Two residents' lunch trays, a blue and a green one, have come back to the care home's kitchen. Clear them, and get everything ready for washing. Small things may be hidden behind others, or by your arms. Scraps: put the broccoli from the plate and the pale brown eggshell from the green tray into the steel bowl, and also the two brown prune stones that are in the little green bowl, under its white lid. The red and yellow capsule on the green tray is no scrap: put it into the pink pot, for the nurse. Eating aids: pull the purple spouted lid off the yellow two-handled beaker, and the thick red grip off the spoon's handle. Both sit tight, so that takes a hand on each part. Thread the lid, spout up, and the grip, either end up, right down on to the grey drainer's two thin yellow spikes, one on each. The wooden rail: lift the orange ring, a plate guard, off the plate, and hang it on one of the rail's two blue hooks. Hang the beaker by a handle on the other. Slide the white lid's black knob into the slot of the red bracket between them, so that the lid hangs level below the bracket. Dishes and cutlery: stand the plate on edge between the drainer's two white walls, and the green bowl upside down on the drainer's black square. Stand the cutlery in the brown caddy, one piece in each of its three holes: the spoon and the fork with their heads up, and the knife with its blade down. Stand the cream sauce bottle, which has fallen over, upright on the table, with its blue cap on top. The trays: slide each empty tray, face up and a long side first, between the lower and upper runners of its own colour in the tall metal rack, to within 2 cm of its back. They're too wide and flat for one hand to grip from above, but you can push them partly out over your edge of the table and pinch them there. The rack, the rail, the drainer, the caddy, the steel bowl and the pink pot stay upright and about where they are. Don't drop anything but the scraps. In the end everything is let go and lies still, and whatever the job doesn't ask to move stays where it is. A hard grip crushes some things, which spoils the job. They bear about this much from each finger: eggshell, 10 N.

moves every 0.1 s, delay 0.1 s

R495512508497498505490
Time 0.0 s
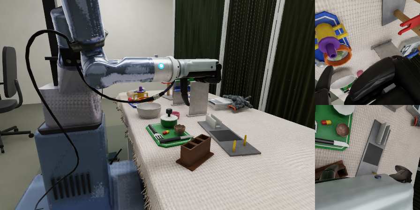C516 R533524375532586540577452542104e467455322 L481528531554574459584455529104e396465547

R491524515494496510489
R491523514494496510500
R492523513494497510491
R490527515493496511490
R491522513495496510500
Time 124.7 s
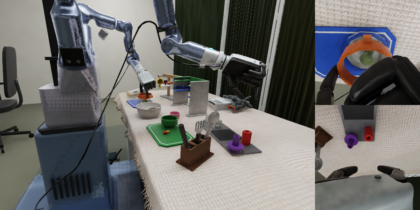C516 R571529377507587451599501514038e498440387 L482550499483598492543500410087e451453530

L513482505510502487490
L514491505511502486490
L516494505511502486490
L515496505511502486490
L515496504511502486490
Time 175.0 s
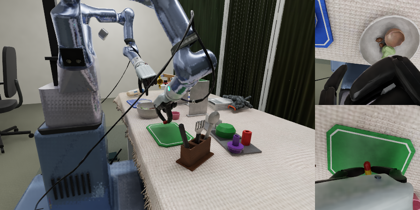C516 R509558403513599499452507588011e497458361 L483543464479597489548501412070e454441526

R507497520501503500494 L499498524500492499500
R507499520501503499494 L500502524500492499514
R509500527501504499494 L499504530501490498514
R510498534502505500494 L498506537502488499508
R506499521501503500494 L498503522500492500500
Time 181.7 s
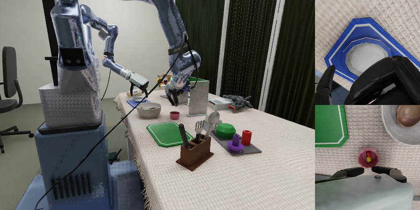C516 R520554439514599503470501595014e500456376 L471561515493599484591499459099e426459546

L500505500
L501506500
L501507499
L500507499
L500507499
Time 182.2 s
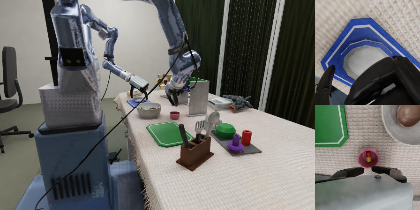C516 R520554439514599503470501595014e500456376 L471564515493599484591499459099e425462545

L500504500
L501502500500499500467
L500501501500499500467
L500500501500500500483
L500500501500500500483
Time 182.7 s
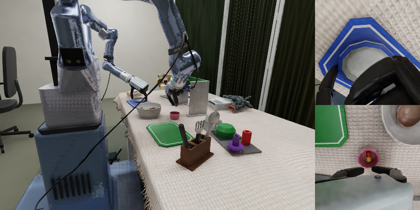C516 R520554439514599503470501595014e500456376 L471565515494599484591499459090e425462545

L500500500500500500483
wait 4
R492489504505503503507 L501481499
R485478507511507507507 L502461498499500501490
R484472509514509509509 L510462486492497502490
R484472508515509509508 L514473474486494504490
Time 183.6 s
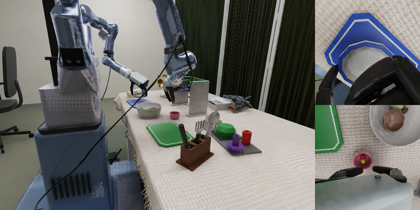C516 R514547441506599514477487597020e499455371 L472554512492597479592499461090e427455546

R484473508514509508509 L516483468484494505490
R486474508513509508507 L518489469485494504490
R492482506509506505505 L511495480491496503490
R492483505509506505508 L510494478490496503490
R488478506511508506508 L514493473486494504490
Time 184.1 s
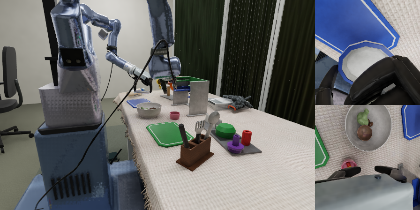C516 R507536445497594534492466594028e498456363 L479548499488589456596498471090e431451544

R491483505508505505505 L512494478489496502490
R492483505509505505507 L511494478490496503490
R489478506512508506507 L514493472486494505490
R490483505509506506505 L511493477489496503490
R498493502503503503500 L510495479490496503490
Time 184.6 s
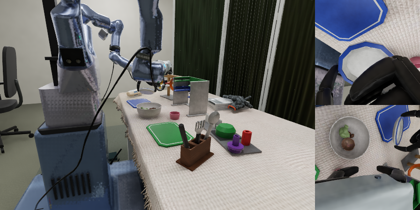C516 R500527448492586550505450586035e496459358 L486545487488577437598499480090e435453542

R502498500 L514493472486494504490
R502500499 L511493477490496502490
R503500499 L511494478490496503490
R503500499 L514493472486494505490
R503500499 L511494478489497503490
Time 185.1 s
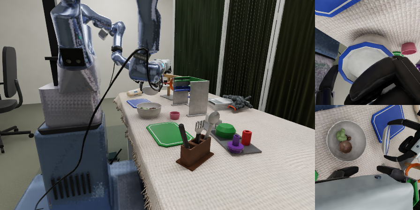C516 R500526448492586551507450586035e496459357 L492542474490560421599502489090e439456540

R502500499 L510495481490497502490
L512494479490495503490
L511493477490496503490
L506496487493498502490e500507498
L505498490495498501490
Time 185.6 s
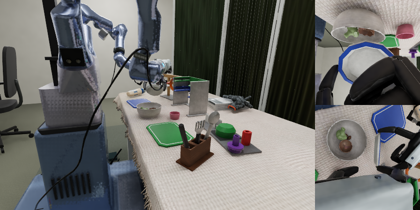C516 R501526448492586551507450586035e496459357 L496539465492547412600506494090e441461537

L506497490495497501490
L506496489494498501490
L506497491495498501490
L504498493497499501490
L503497493497499501490
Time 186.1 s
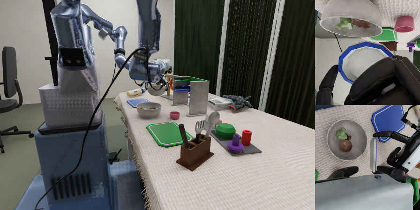C516 R501526448492586551507450586035e496459357 L499538461495539408600508497090e442464536

L504497493497499501490
L504498493496499501490
L503498494497499501490
L502499497
L501499498
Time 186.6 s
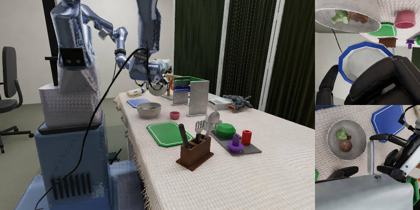C516 R501526448492586551507450586035e496460357 L500538458496535407600509499090e443465535

hold
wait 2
R500507504500499499500
R499513508500499498500
R496513509
R497511508500499499500
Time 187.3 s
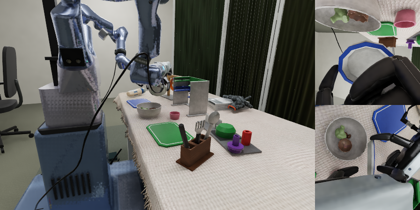C516 R501530450494586551505450586035e496463359 L500538458495535406600509499090e443465535

R499509506
R499505504
R498504504500500499500
R498505505
R498506505
